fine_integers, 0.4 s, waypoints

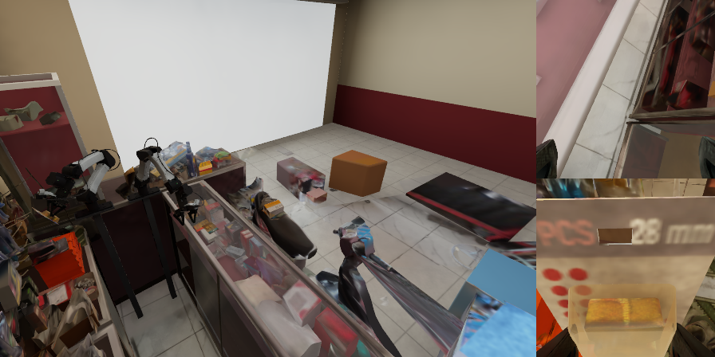R 103 -326 305, 26 -68 -68, -96 -26 -10, 57. L 470 274 171, 68 -11 -72, 35 -82 45, 89. Camera 1678 -72 1142, -68 53 -50, 62 79 0
10255,-32643,30518,20020,-16016,9563,5654,46973,27393,17086,25551,7238,9645,8876

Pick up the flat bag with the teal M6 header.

8235,-34592,29798,19035,-15719,8514,1652,43349,38531,12388,27743,2560,14642,8972
